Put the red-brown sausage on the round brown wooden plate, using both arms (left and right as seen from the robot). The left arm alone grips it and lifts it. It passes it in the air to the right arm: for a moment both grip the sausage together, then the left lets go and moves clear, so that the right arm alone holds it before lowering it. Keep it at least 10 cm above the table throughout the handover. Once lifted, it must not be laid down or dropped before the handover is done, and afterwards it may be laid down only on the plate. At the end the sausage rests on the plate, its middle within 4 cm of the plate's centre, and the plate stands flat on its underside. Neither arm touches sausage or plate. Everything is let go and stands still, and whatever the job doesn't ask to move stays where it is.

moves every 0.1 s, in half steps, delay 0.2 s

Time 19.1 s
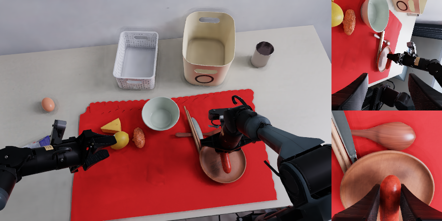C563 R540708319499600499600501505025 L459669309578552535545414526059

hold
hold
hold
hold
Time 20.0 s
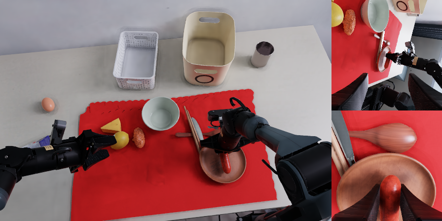C563 R540711319500600500600500506025 L459670309578552535545415526059

R499506502502500501528
R499502502500500500521
hold
hold
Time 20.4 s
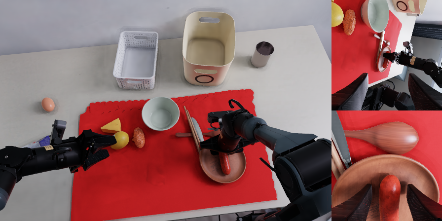C563 R540713319499600501600500506049 L459670309578552535545415526059

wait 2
R499474502
R498452501
R498418501
R500394500
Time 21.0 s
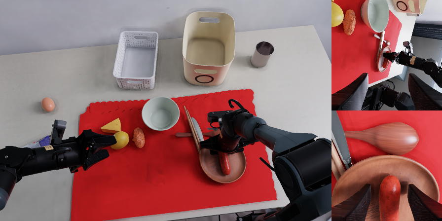C563 R540712319499600501600500506050 L459670309578552535545415526059

R501396498
R501408496
R502444494
R502470494
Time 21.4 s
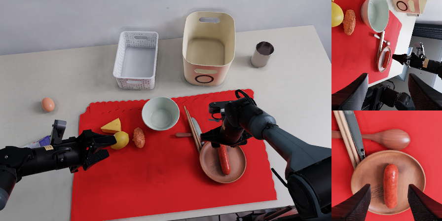C563 R539698320499600501600501506050 L459670309578552535545415526059

R501486496
R500490500
R500490500
R499490502
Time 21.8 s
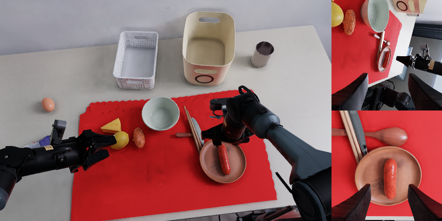C563 R539693319500600500600500506050 L459670309578552535545415526059

R500492500
R500496500
hold
hold
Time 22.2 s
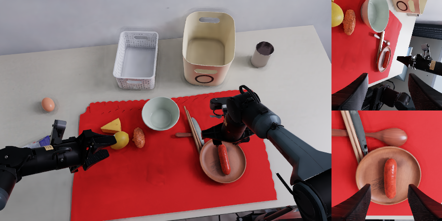C563 R539692319499600501600501506050 L459670309578552535545415526059

hold
hold
hold
hold
